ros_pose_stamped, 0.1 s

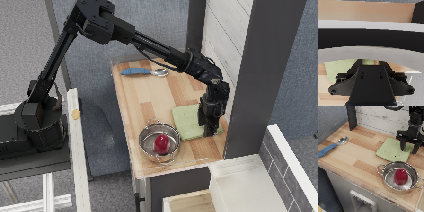R 374 -69 26, -2 -1 -100, 3 -100 1, 34. Camera 135 -618 702, 15 68 -72, 98 -22 0
pose: {position: {x: 0.3744, y: -0.0689, z: 0.0265}, orientation: {x: 1.000, y: 0.015, z: -0.011, w: 0.003}}
gripper: {position: 0.0335}

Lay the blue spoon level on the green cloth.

pose: {position: {x: 0.3731, y: -0.0666, z: 0.0420}, orientation: {x: 1.000, y: 0.015, z: -0.018, w: 0.002}}
gripper: {position: 0.0375}
